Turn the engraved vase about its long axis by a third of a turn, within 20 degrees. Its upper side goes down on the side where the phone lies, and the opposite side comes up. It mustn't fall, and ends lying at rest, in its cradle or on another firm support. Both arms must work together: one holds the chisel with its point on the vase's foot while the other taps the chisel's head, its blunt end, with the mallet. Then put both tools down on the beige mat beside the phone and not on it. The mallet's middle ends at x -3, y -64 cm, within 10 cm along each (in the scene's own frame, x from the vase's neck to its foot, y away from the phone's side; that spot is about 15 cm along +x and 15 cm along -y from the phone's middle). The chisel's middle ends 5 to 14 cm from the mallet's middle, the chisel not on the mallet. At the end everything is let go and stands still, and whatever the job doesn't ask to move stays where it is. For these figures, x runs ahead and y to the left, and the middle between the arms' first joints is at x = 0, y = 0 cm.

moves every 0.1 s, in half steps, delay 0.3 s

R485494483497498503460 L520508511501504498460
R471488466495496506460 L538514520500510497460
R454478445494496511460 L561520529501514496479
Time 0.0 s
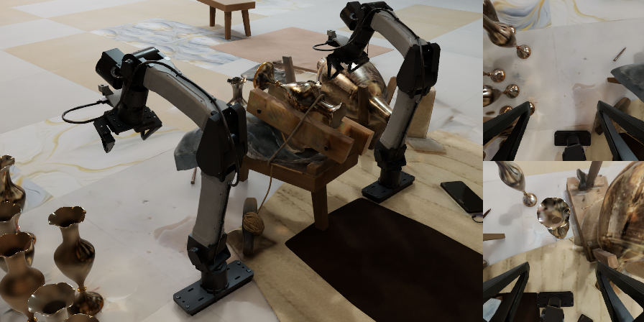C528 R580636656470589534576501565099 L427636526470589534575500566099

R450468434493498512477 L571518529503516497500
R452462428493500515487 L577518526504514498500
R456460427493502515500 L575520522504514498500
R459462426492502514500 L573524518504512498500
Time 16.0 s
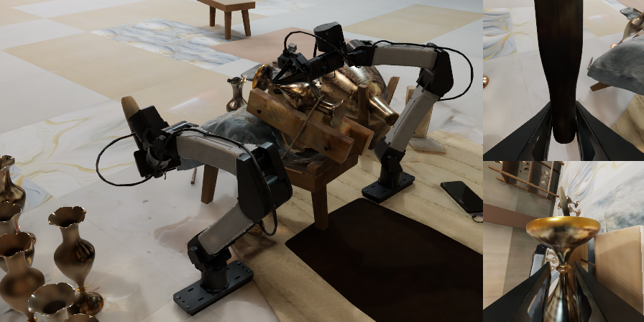C528 R521617575411527463511591540036 L441659539475563574591489540033

R500502500513504487500 L513490516504506495490
R500504503524508476500 L525480533509512492490
R500504503533510468500 L537466550514520486490
R503516503540510460500 L542458559519522482490
R506530505543512455500 L544454563522522479490
R508532509545514454500 L547452566522522479490
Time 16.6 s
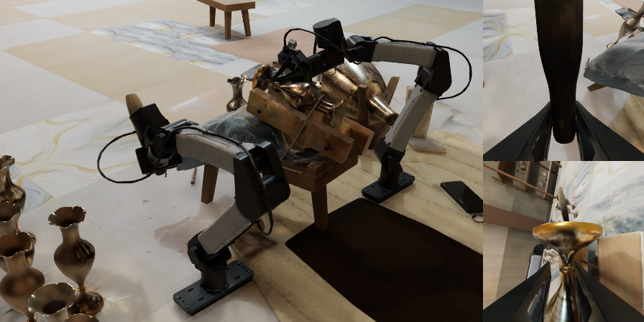C528 R521614575411533468516587547036 L444657543481562576593487534033

R512532510546514455500 L550450566523524478490
R514530511546514455500 L548448564523524478490
R516530513533510465500 L548446564523524478490
R516528513522508476500 L548446564520524478490
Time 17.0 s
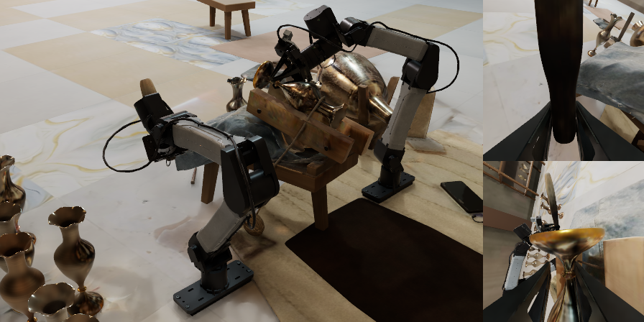C528 R520614575418554481533571562036 L451650554496555583595476520033

R517528511511504483464 L550446566520526478490
R513520506507502488464 L551446564520526478490
R507510498503502493485 L551448564520526478490
R503504493499500494485 L551450564520526478490
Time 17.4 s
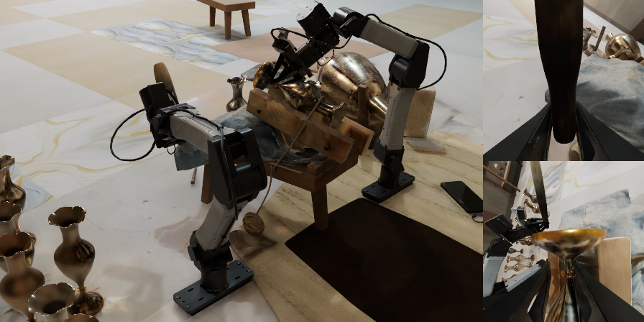C528 R521616577424565493543558570016 L459643564513547587594466505033

R502504494488496506485 L551452564520528478490
R501504493473492517490 L551452564522528479490
R499502492463490527490 L554452564522530479490
R499500489458486530490 L554452564521530481490
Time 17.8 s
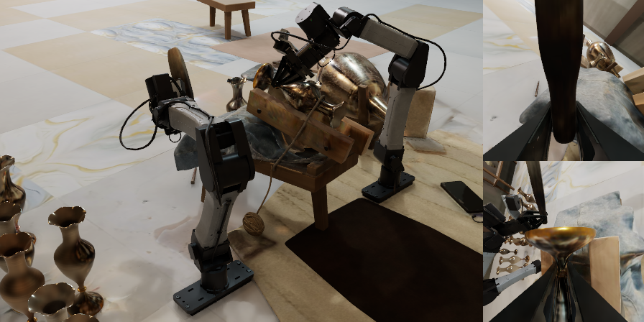C528 R521617577425566494544556570016 L467638575530537588589456488033

R497502488458484530490 L557454563521530481490
R497500488457482532490 L557456563521530481490
R497500488457482532490 L558460562521530481490
R497498488457482532490 L558462562521530483490
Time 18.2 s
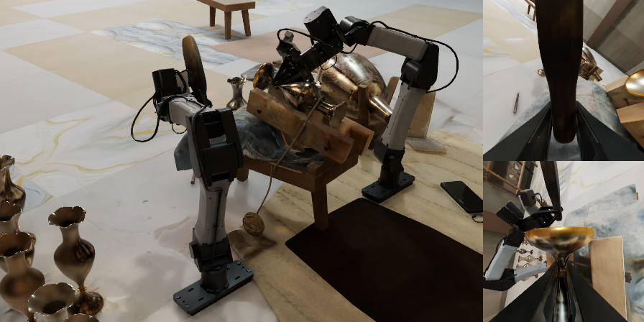C528 R521616577415550481530575559016 L475633586546526585581449471033

R498498490470486522490 L556462561521530483490
R498500490483490512490 L556462558521530483490
R499500492492492504490 L538468538517520488490
R498500493495494503521 L533472532514518488490
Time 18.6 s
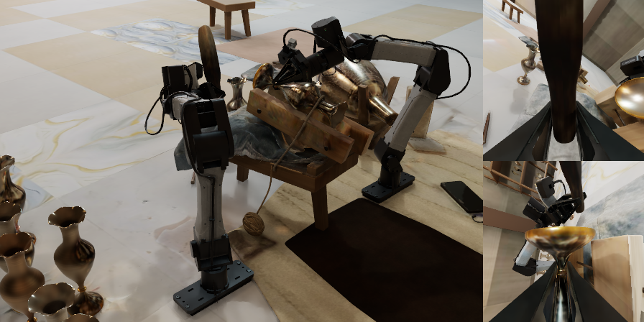C528 R521616577410530468514589544016 L485630597561515578570445455033

R498500496495496503521 L529472528513516490490
R499500494495496503517 L526474531513516490490
L526482528509514492490
L520488523506510492490
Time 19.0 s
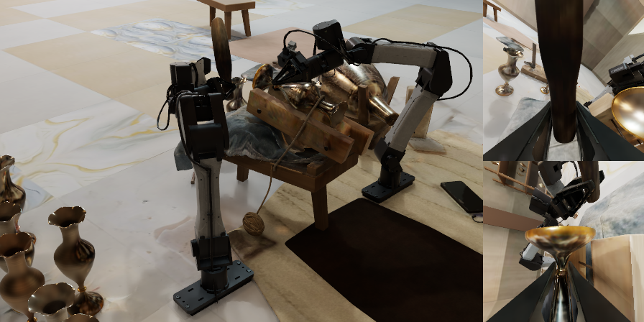C528 R521616576411528465512590541035 L492627604571506570561444443033

R500494503 L515490520505508494490
R502496504 L511490519505504494490
R502498504 L506494515
R502500504 L506496515503502497490
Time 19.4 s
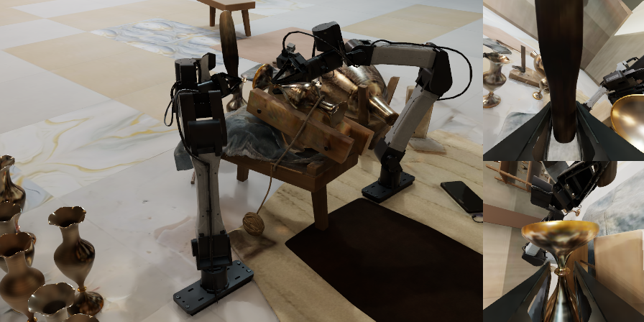C528 R520617575411527463511591540035 L496625608576500564554445436033

R499502504 L505496517501502496490
R499502504 L505498519501502496490
L503502518
L500504513
